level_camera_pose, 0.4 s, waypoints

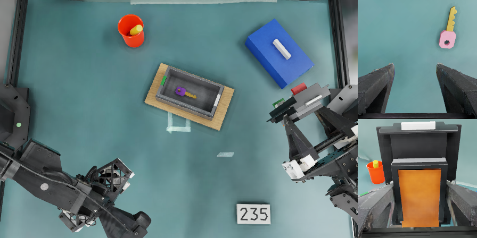R 215 548 129, -50 -1 87, 87 2 50, 48. L -160 695 -14, 0 100 -1, -70 -1 -72, 42. Camera 769, -1 98 21, 100 1 0
R554637282450499587587502550048 L460674246500600499430499428042

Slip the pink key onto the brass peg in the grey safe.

R554637282450499587587502550005 L454675239503600498425500434045
